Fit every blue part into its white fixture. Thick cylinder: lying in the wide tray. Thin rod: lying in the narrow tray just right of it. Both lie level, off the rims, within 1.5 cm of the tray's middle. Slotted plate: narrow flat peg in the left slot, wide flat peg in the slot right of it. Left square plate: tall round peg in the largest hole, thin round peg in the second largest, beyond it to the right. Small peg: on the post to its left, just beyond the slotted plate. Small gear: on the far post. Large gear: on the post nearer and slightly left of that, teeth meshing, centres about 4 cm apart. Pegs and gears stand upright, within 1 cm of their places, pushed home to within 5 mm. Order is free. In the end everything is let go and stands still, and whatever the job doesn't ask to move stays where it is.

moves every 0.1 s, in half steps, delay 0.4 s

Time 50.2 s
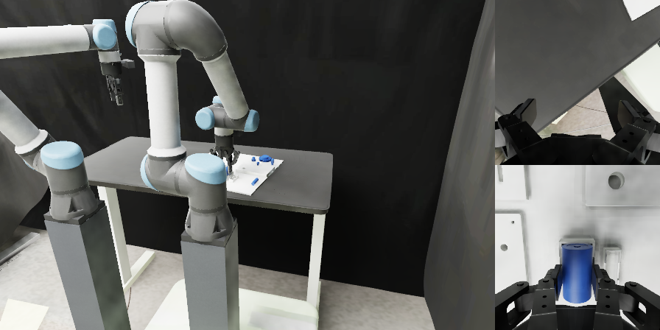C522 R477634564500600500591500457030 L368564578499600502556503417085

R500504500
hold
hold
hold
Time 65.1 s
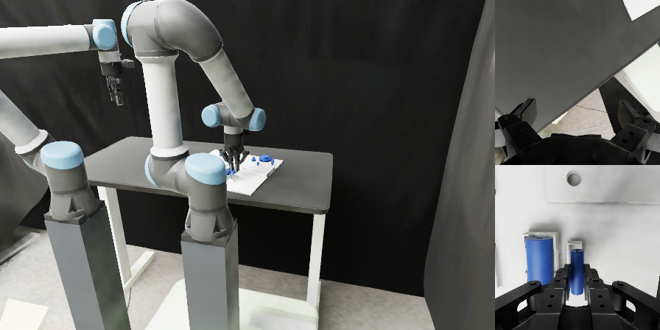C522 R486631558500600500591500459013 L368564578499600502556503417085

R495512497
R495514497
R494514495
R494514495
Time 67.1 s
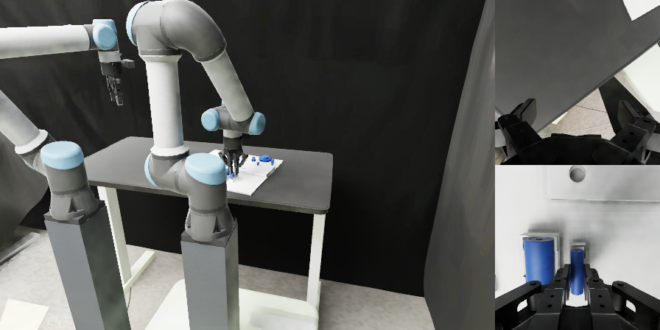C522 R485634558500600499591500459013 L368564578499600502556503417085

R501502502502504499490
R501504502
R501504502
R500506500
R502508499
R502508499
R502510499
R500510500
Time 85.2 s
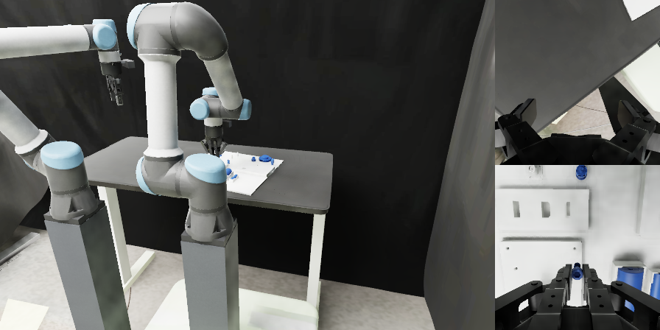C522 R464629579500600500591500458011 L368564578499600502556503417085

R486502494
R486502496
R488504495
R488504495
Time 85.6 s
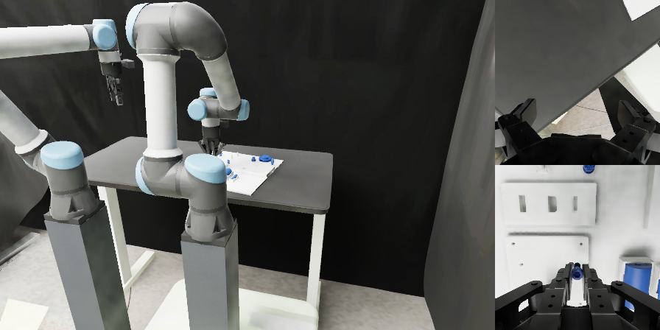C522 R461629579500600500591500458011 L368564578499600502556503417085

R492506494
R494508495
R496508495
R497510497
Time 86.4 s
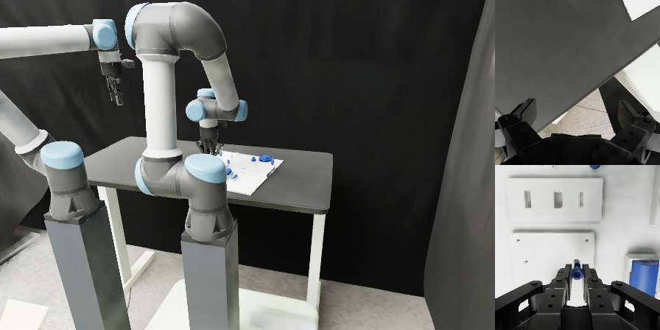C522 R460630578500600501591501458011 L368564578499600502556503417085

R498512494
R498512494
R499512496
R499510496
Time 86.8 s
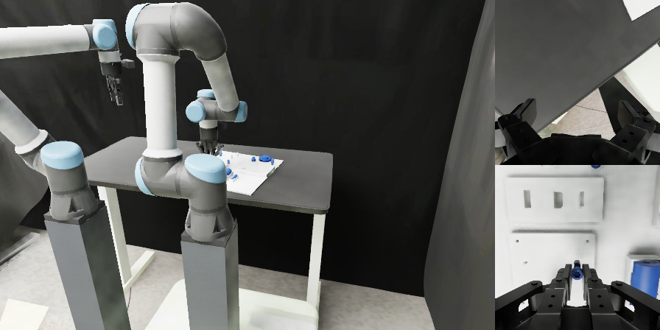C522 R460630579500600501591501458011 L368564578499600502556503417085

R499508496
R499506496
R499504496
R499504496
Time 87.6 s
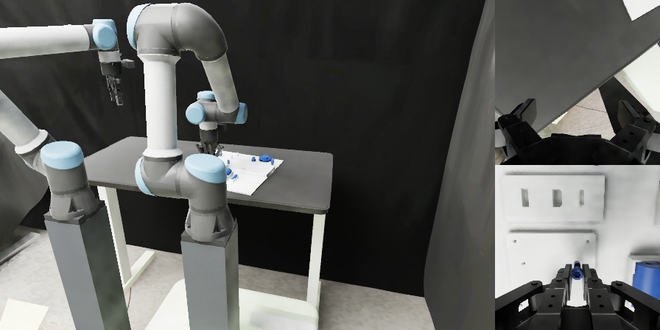C522 R459632578500600501591500458011 L368564578499600502556503417085

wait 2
R500500500
R500502500
R498504501
R498504501
R500506500
R500506500
R500508500
R500508500
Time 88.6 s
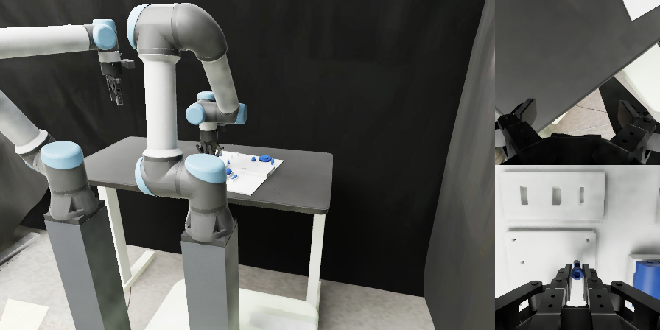C522 R459632578500600500591500458011 L368564578499600502556503417085

R500506500
R500504500
R500504500
R499504498
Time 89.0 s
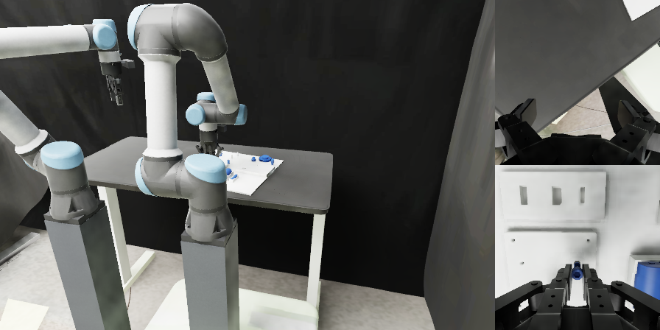C522 R459633578500600500591500458011 L368564578499600502556503417085

hold
hold
hold
hold
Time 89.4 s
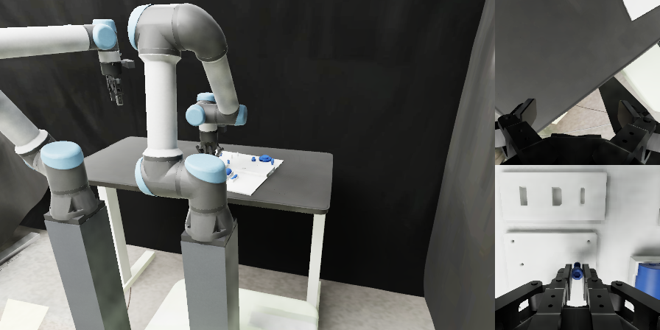C522 R459634578500600501591500458011 L368564578499600502556503417085

R499502498
R499504498
R499506498
R500508500
R499508498
R499508498
R499508498
R499506498
R499506498
hold
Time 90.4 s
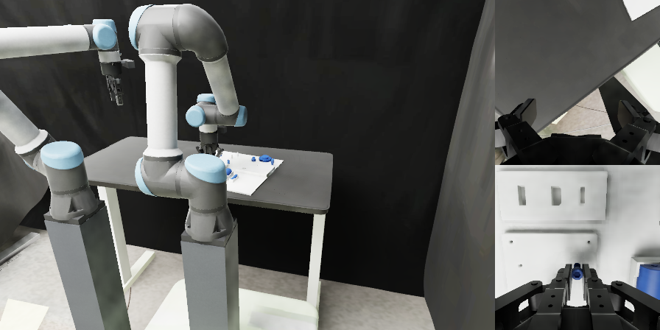C522 R459635578500600501591500458011 L368564578499600502556503417085

hold
hold
hold
hold
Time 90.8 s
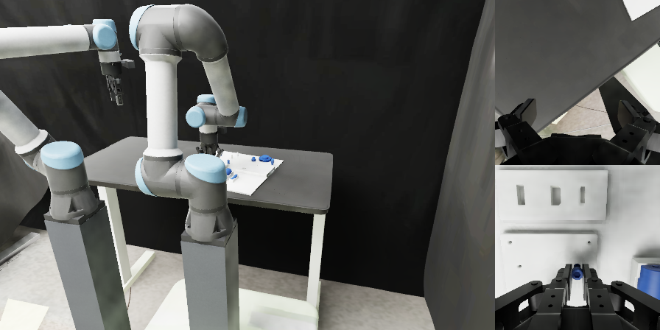C522 R459635578500600501591500458011 L368564578499600502556503417085

R500500500498500501514
R500500500498500501511
R500500500498500501511
R500500500498500501511
hold
R501496502
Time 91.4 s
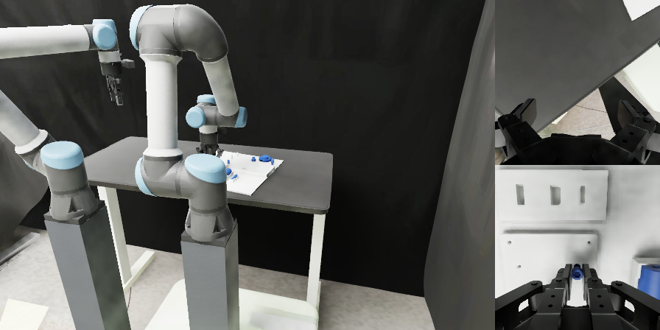C522 R459635578500600500591500458011 L368564578499600502556503417085

R501496504
R501496504
R502496506
R501496504
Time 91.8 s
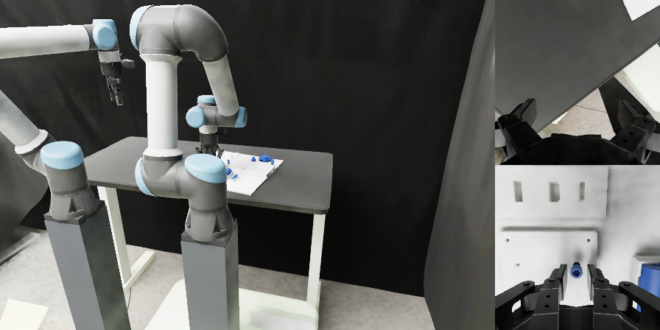C522 R459636577500600499591500458022 L368564578499600502556503417085

R501496504
hold
hold
hold
hold
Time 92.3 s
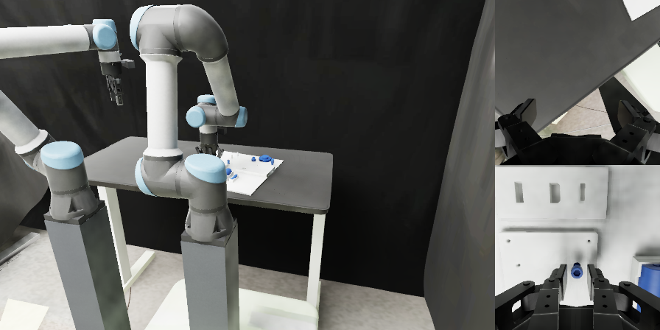C522 R459635578500600499591500458022 L368564578499600502556503417085

R500488500
R500476500
R500478500
R500478500
R500484500
R506486506
R511486515
R518488524500500500505
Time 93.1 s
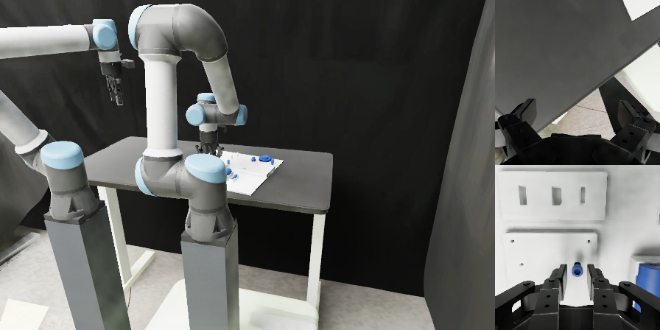C522 R459633578500600500591500458022 L368564578499600502556503417085

R522490531500500500505
R525494534500500500505
R528496535
R528498537
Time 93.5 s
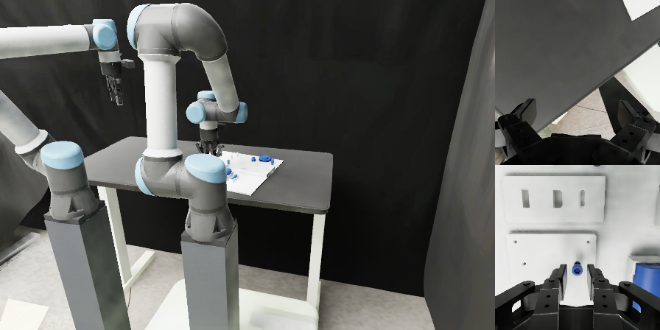C522 R460631579500600500591500458022 L368564578499600502556503417085

R522500529
R522502529
R522504531
R525506532
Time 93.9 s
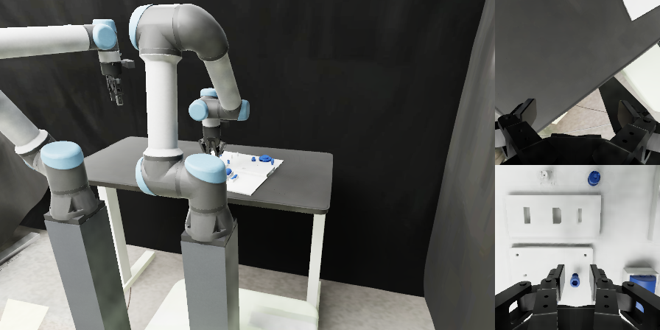C522 R463629584500600501591500458027 L368564578499600502556503417085

R528506535
R528506537
R528506537
R528506537
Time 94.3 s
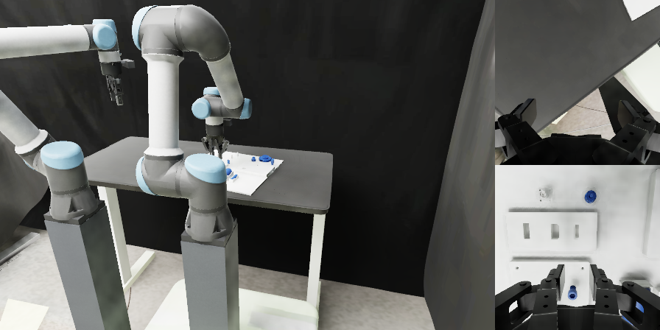C522 R466629588500600501591500458027 L368564578499600502556503417085

R524506530
R522508529
R521508527
R520510525
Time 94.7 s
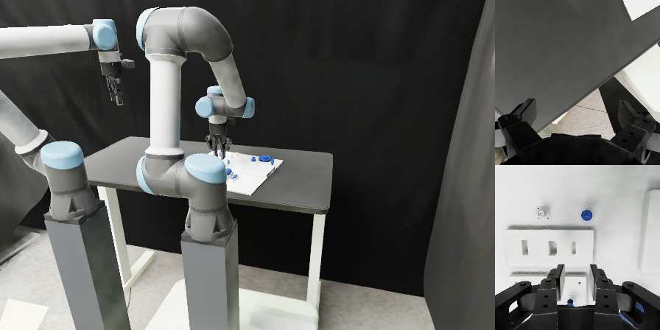C522 R469629593500600501591500458027 L368564578499600502556503417085

R518510524
R517510522
R517510520
R514510519
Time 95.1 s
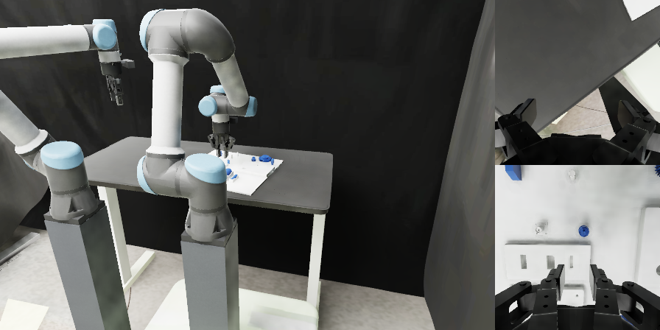C522 R472629596500600501591500458027 L368564578499600502556503417085

R514508517
R513508515
R511510513
R510510512
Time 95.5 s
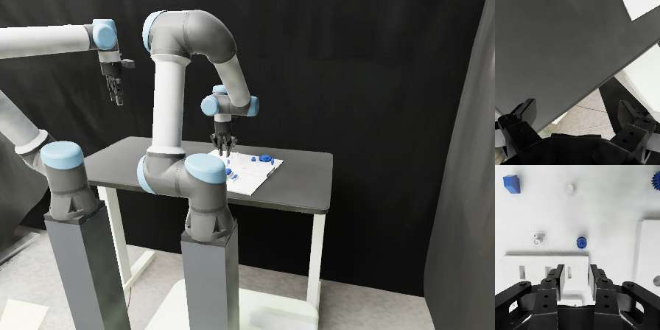C522 R474629600500600501591500458027 L368564578499600502556503417085

R509512510
R509512508
R506512506
R506510505
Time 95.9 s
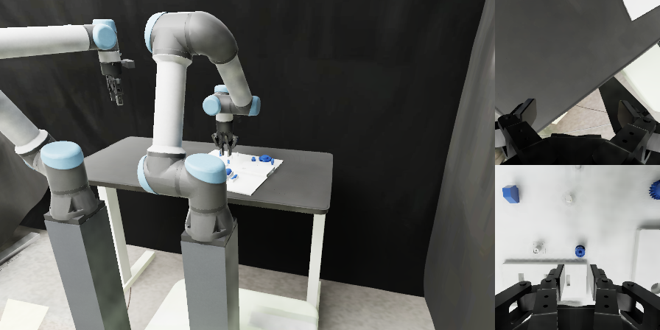C522 R475629601500600501591500458027 L368564578499600502556503417085

R506510505
R506510505
R506510505
R503510503
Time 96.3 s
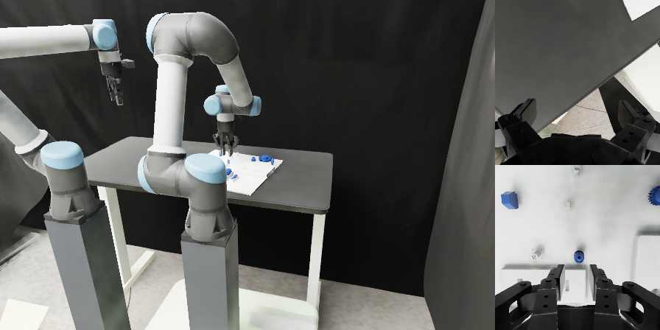C522 R476630603500600501591500458027 L368564578499600502556503417085

R503512501
R503512501
R503514501
R503512501
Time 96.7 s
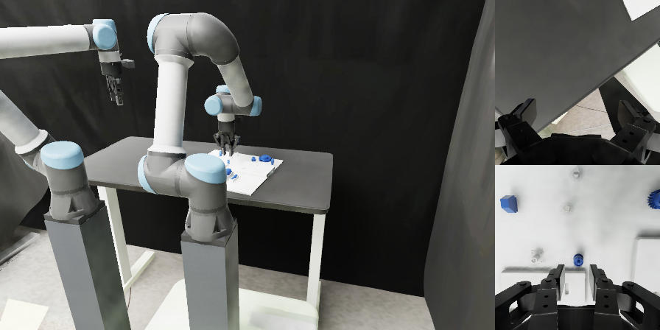C522 R477630604500600501591500458027 L368564578499600502556503417085

R503514501
R502514499
R502516499
R501514497
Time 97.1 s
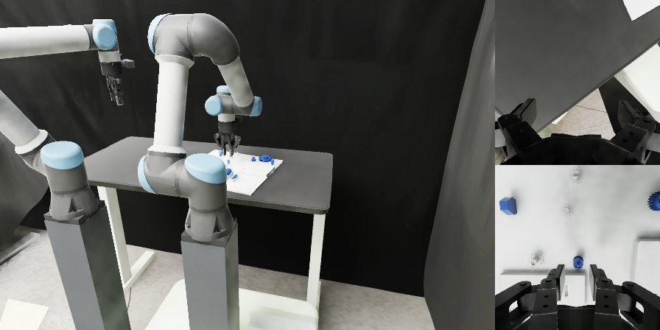C522 R477630604500600501591500458027 L368564578499600502556503417085

R501512497
R501510497
R499510496
R499510496
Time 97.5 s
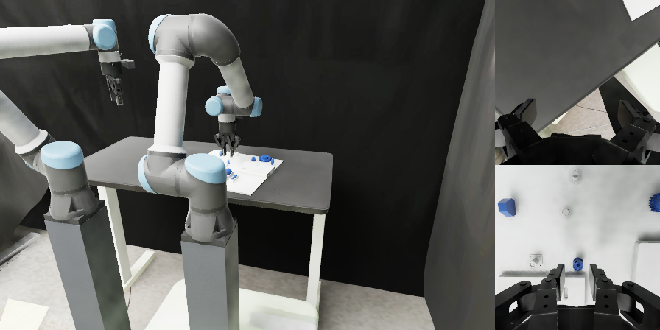C522 R477631604500600501591500458027 L368564578499600502556503417085

R499510496
R499508496
R499504498
hold
hold
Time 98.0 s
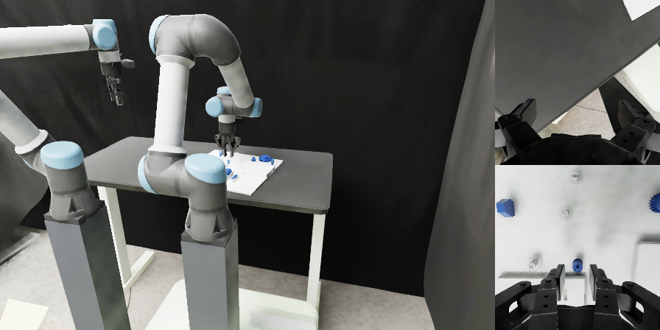C522 R477632604500600500591500458027 L368564578499600502556503417085

hold
hold
R499504498
R499508498
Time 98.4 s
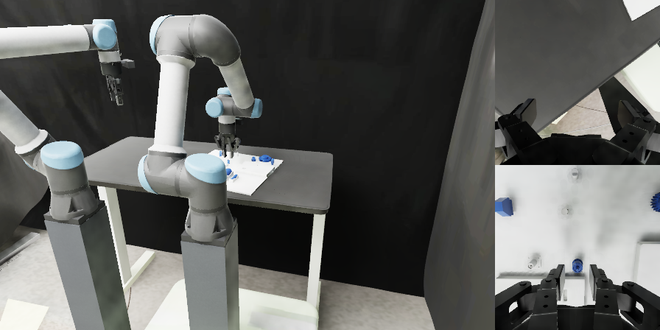C522 R477633604500600500591500458027 L368564578499600502556503417085

R499512498500502500500
R500514500
R500512500
R500510500
R500510500
R501510502
R501510502
R501510502
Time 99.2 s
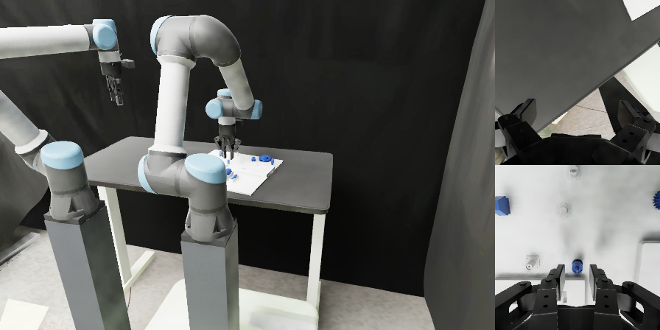C522 R477634604500600500590500457027 L368564578499600502556503417085

R501510502
R500508500
R500508500
R500508500
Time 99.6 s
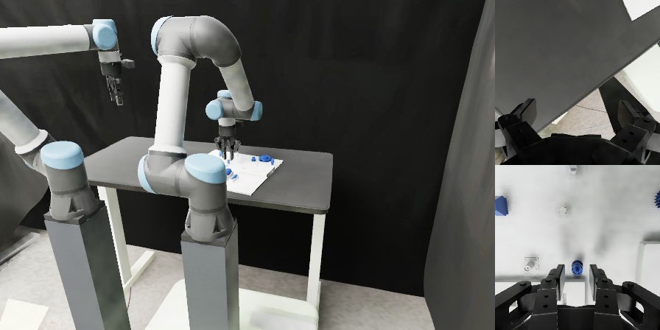C522 R477636604500600500590500457027 L368564578499600502556503417085

R500508500
R500508500
R501508502
R501508502
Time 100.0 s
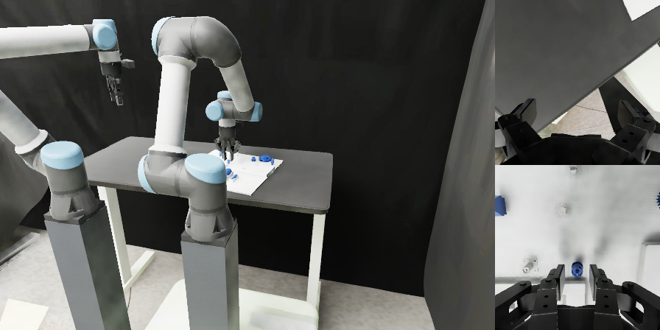C522 R477637604500600500590500457027 L368564578499600502556503417085

R501506502
R500504500
hold
hold
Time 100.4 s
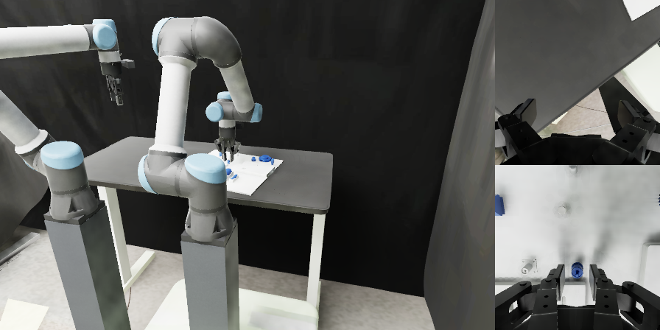C522 R477638604500600500590500457027 L368564578499600502556503417085

hold
R501500502500500500473
R501500502500500500473
R501500502500500500473
hold
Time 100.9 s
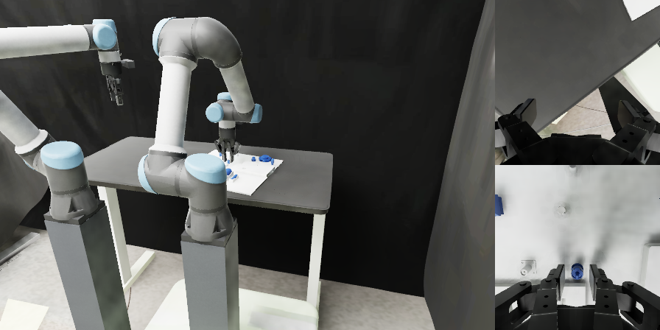C522 R477638604500600500590500457027 L368564578499600502556503417085

R501498502500500500488
R501498502500500500488
R501498502500500500488
hold
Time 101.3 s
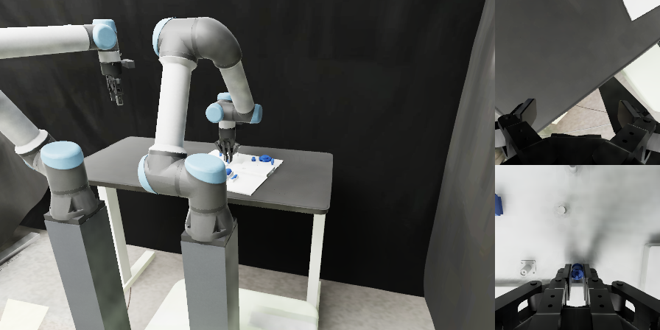C522 R477638604500600500590500457011 L368564578499600502556503417085

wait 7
R499490498
R498482501
R494474502
R489468506
R482466510
R473464515
R473468515
R469472516
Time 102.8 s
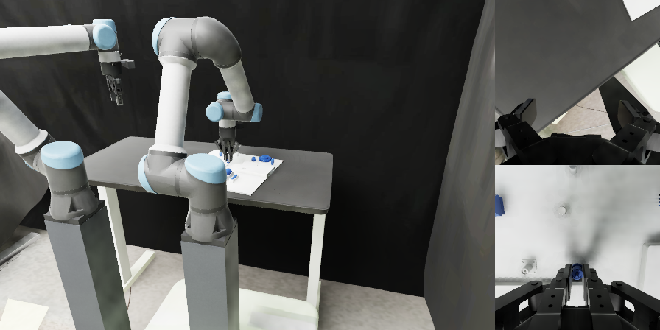C522 R477636604499600499590500457011 L368564578499600502556503417085

R469474516
R467478517
R467478517
R475482512
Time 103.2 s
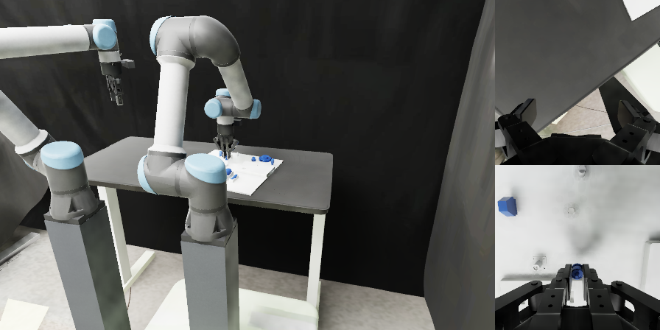C522 R475633605499600499590500457011 L368564578499600502556503417085

R475486512
R476488512
R476490512
R476490512
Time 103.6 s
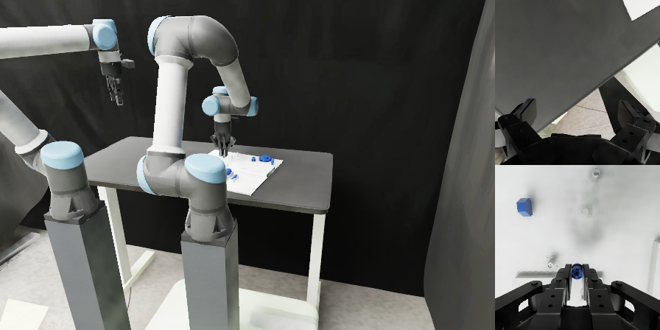C522 R471631607499600499590500457011 L368564578499600502556503417085

R478492509
R482494508
R481498506
R483500505
